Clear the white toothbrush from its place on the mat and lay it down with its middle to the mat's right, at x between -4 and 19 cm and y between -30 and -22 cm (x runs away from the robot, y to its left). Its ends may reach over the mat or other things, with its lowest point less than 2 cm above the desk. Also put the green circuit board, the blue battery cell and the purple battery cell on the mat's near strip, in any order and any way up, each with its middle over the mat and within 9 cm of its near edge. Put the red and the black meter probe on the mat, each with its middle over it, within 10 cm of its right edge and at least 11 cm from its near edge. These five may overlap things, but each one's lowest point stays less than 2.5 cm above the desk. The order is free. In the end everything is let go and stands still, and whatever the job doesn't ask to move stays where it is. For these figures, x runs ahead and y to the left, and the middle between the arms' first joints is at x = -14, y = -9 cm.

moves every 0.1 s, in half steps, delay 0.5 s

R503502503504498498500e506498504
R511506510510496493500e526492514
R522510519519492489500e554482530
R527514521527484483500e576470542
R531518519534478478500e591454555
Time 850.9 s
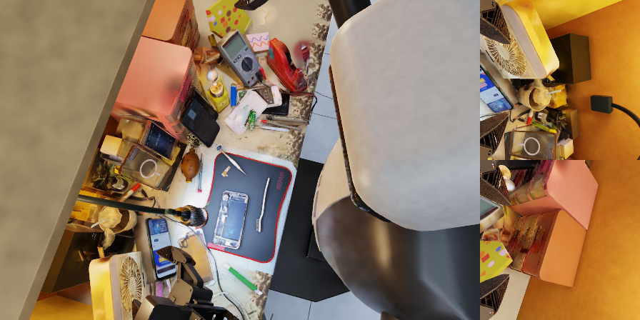C576 R492656397420559494490497599092e581651335 L448662233427560532541501591092e554642169

R526522508536472477500e600436564
R521530488535464475500e600418571
R515538465530456475500e590400577
R509548439522452477500e574388580
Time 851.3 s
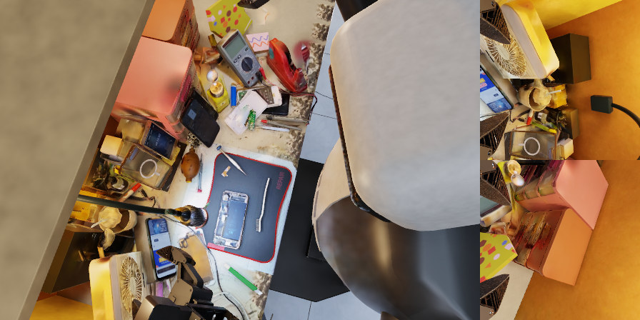C576 R495657399423563496485487598092e588648339 L448662233427560532541501591092e554642169

R509560414514448478500e555380581
R515568388506448480500e530380579
R525574372495452480500e507386574
R536574358487456482500e487398568
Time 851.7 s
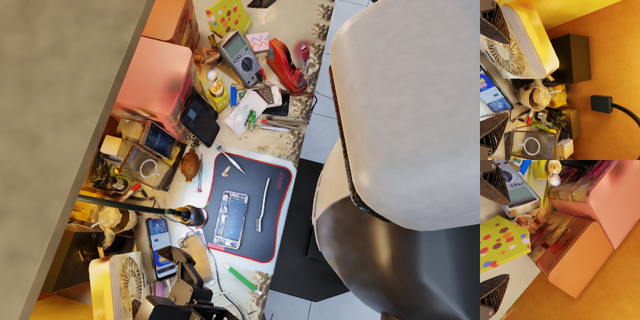C576 R498661400433575498461467586092e606634352 L448662233427560532541501591092e554642169

R544570361484464483500e474414558
R550560369479470483500e465432549
R548546388480476485500e463450539
R540532418484484490500e470466527
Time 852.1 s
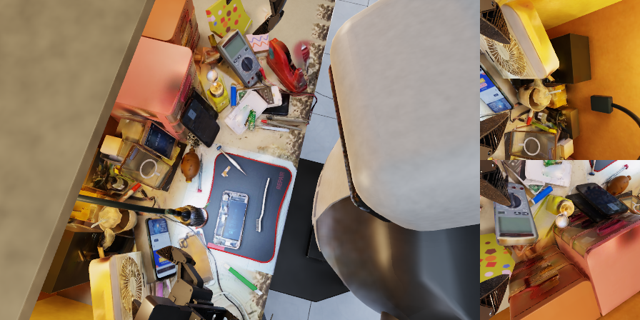C576 R499671381446583483429467563092e616611368 L448662233427560532541501591092e554642169

R526520451490492493500e482480515
R514510483e492492506
R505504496
hold
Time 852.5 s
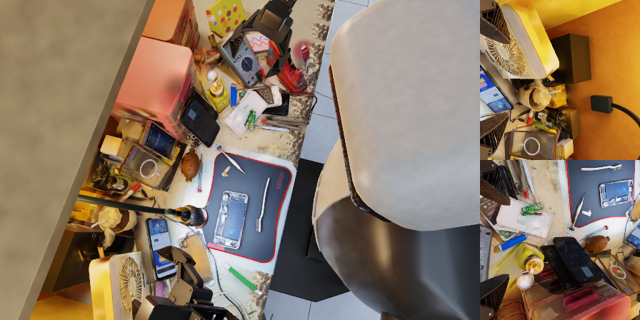C576 R506683353461583461413482546092e611595380 L448662233427560532541501591092e554642169

hold
hold
R497498497e496498502
R489498490e484494509
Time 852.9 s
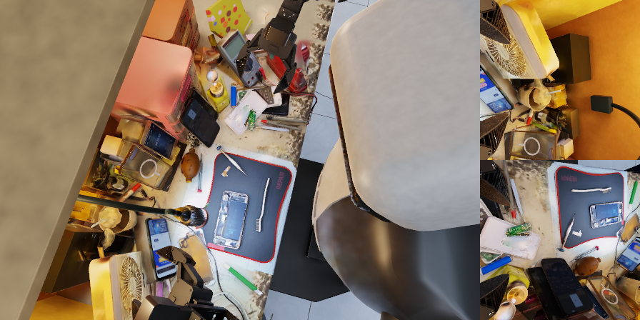C576 R510687345467582454410488543092e607591383 L448662233427560532541501591092e554642169

R479496479498496501500e469488519
R472494467496494502500e453484526
R466494459496494502500e438480528
R463498449496494502500e424476530
R462500436496492500500e408474529
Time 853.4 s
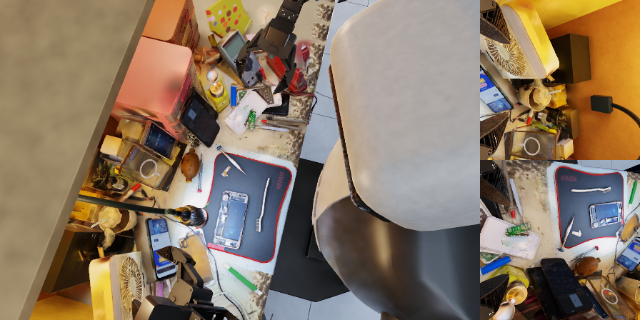C576 R510687344467582454410488543092e606590384 L448662233427560532541501591092e554642169

R467502427497490497500e393474527
R471506418498490496500e385476518
R479512411498492495500e374476509
R491518407500490491500e367476497
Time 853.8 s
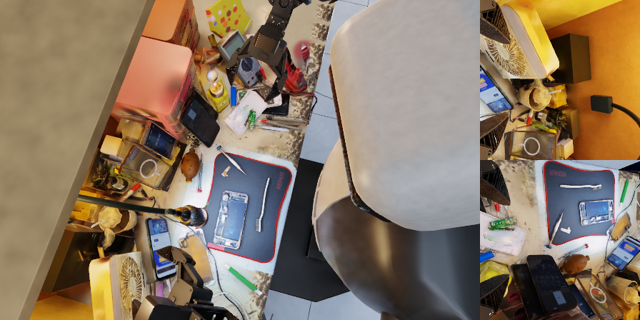C576 R502685336467580450409487540092e593587389 L448662233427560532541501591092e554642169

R501524407502490490500e365482485
R511528405505490491500e366486471
R525532410508488490500e369492459
R537534413508488490500e375496447
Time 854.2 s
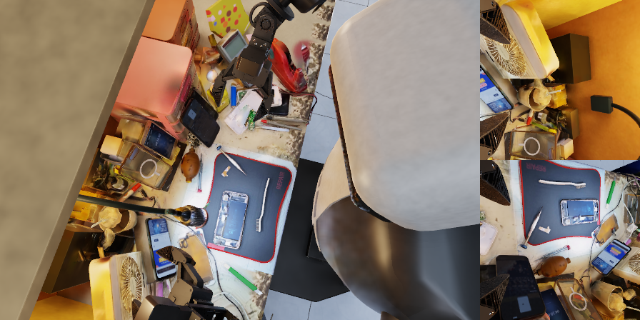C576 R496686321470579447407490537092e573582393 L448662233427560532541501591092e554642169

R542534419509488491500e383498437
R552536430513488490500e395502429
R557534441514488492500e408506428
R553528447513488494500e421506428
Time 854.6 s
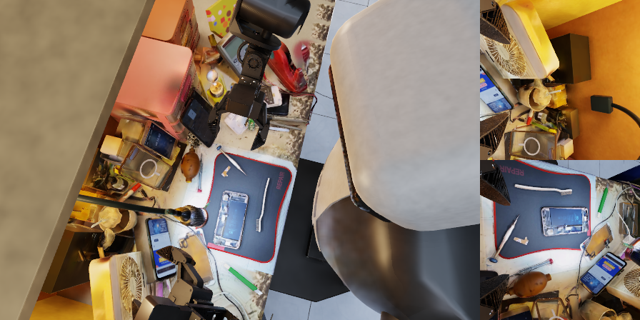C576 R496692301480583448405496531092e543578387 L448662233427560532541501591092e554642169

R552526461514488496500e433506431
R547520468512488497500e448506438
R540516477510490498500e461506448
R527510483506494499500e474504462
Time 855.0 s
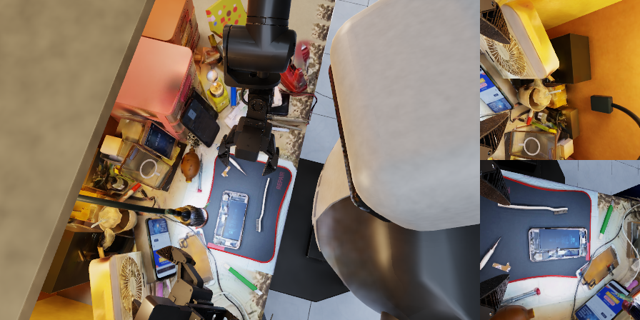C576 R504698287487588453403499525092e523578376 L448662233427560532541501591092e554642169

R518506492504496498500e486502478
R510504498e494502492
hold
hold
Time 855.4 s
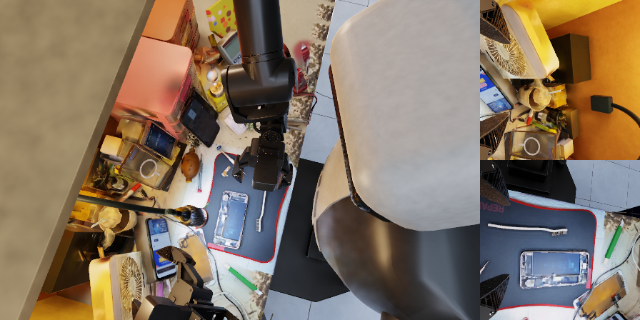C576 R513703280493592461402500517092e510579363 L448662233427560532541501591092e554642169

hold
hold
R500510496500500500460
R499518489500500500460
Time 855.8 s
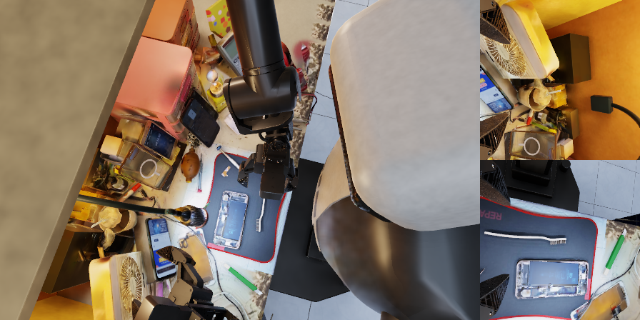C576 R516704278494593463401500515092e507580358 L448662233427560532541501591092e554642169

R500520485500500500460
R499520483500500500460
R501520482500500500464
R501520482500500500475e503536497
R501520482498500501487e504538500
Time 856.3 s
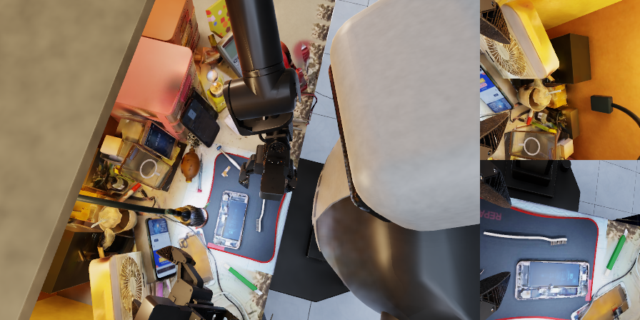C576 R516705278495593463401500515078e507581358 L448662233427560532541501591092e554642169

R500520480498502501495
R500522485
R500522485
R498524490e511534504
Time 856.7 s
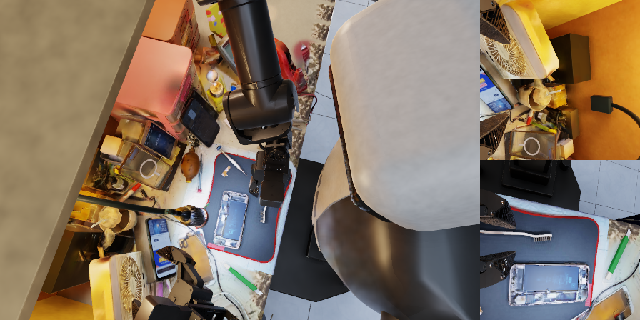C576 R517709275495593464401500515029e505585355 L448662233427560532541501591092e554642169

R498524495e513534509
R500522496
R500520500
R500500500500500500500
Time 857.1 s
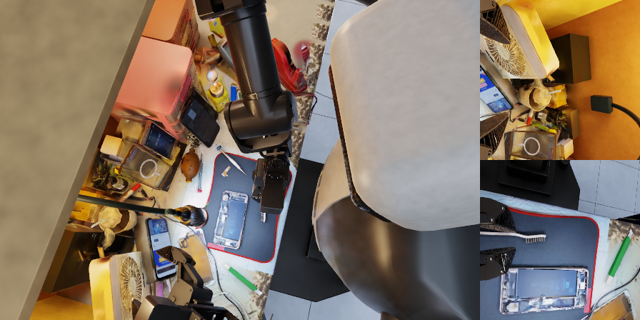C576 R517714272494593464401500515020e505592353 L448662233427560532541501591092e554642169

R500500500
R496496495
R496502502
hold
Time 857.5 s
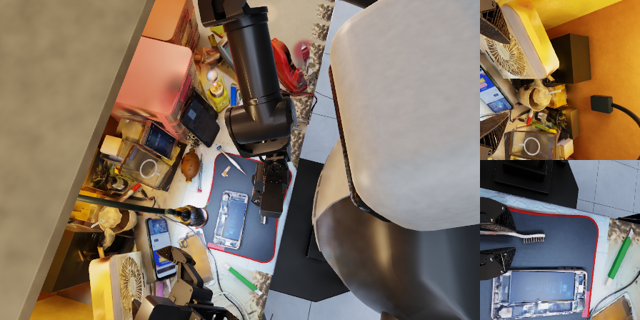C576 R516717270494593463401499515020e507596353 L448662233427560532541501591092e554642169

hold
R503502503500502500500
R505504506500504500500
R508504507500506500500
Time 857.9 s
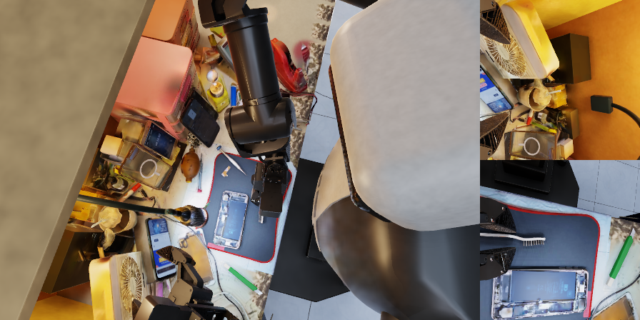C576 R516718270494593463401499515020e507597353 L448662233427560532541501591092e554642169

R508504507
R510504507501504497500
R508504507502506499500e514516516
R504502505500504500480e513514514
R503498497497502499480
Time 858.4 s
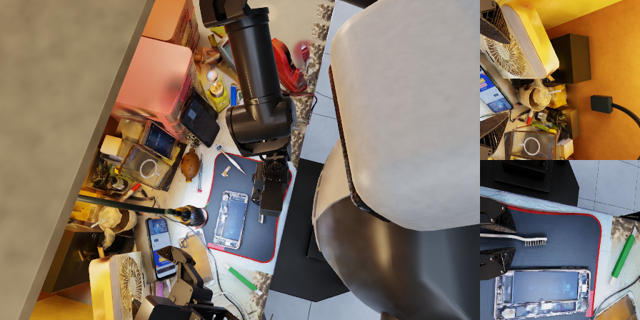C576 R517718271493593463401499517020e507597354 L448662233427560532541501591092e554642169

R500496496498500501488
hold
hold
hold
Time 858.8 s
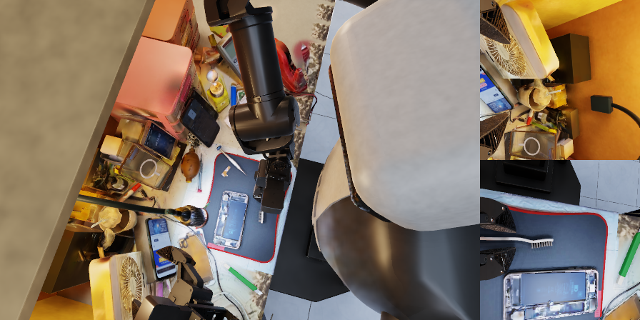C576 R518719273492593464402500520017e509599356 L448662233427560532541501591092e554642169

R497488499
R497476499
R496470502
R497470503
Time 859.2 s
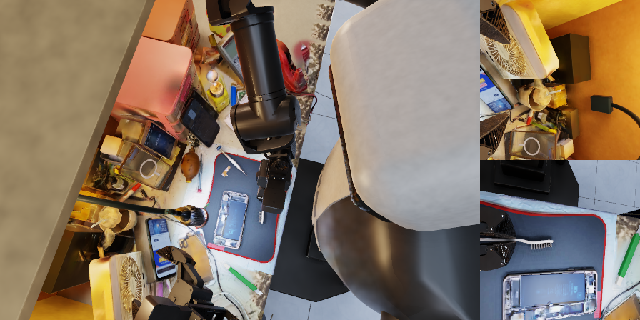C576 R518719272492593463402500520003e510599357 L448662233427560532541501591092e554642169

R497472508
R496474511
R497474512
R500474513
R500484509
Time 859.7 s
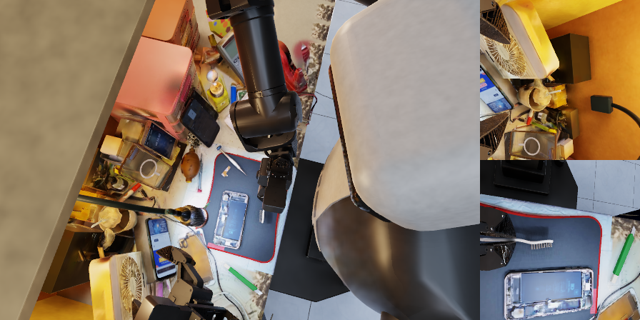C576 R519715273492593463402500520003e509597358 L448662233427560532541501591092e554642169

R499494503
hold
hold
R502500499497506499497e504502505
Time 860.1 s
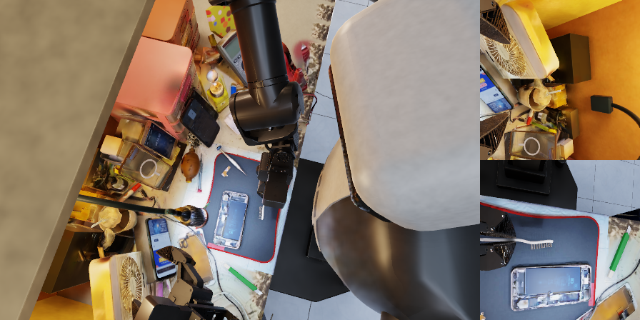C576 R518710275492593463402499520003e510593360 L448662233427560532541501591092e554642169

R498496501493524499497e519510522
R491494513488548499497e543518546
R486496531486568498497e563526561
R484500562489584496497e580528569
R491506596497594493497e590526567
